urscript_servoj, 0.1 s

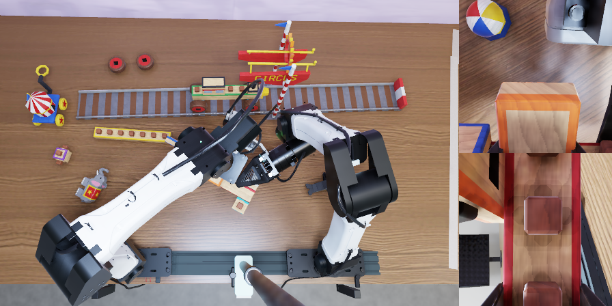R joints 16 116 65 -83 -72 -52, 191 -26 141, -48 85 -23, 21 -14 -97, 31. L joints -48 91 76 -62 -3 -17, 234 13 178, 22 -14 -97, -49 -87 2, 31. Camera 40 21 912, 28 -2 -96, 0 -100 2
servoj([0.2775, 2.0174, 1.1260, -1.4476, -1.2482, -0.9106]) # right
rq_move(172) # right
servoj([-0.8406, 1.5887, 1.3330, -1.0783, -0.0600, -0.3016]) # left
rq_move(173) # left

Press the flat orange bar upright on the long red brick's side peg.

servoj([0.2791, 2.0075, 1.1340, -1.4711, -1.2933, -0.9283]) # right
rq_move(255) # right
servoj([-0.8395, 1.5985, 1.3286, -1.0749, -0.0737, -0.3035]) # left
rq_move(255) # left
